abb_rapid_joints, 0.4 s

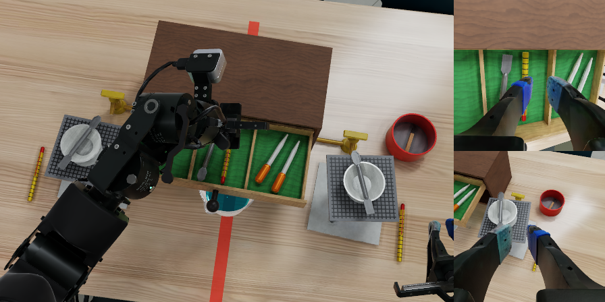R joints -53 32 42 121 49 27 -25, 224 -270 251, 83 23 -51, 26 -97 0, 13. L joints -29 -7 31 84 -34 32 75, 345 8 152, 33 -32 -89, -1 -94 34, 14. Camera 66 -31 899, 31 5 -95, 16 -99 0
T_ROB_R: MoveAbsJ [-52.6,31.8,42.4,121.4,49.2,27.1,-25.5], vmax, fine, tool0;
T_ROB_R: g_MoveTo 13.3;
T_ROB_L: MoveAbsJ [-28.8,-7.3,30.6,83.6,-34.4,32.0,74.7], vmax, fine, tool0;
T_ROB_L: g_MoveTo 14.0;

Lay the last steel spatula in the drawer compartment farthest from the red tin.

T_ROB_R: g_MoveTo 12.9;
T_ROB_L: MoveAbsJ [-29.0,-7.5,30.9,84.3,-34.2,32.2,75.0], vmax, fine, tool0;
T_ROB_L: g_MoveTo 13.5;
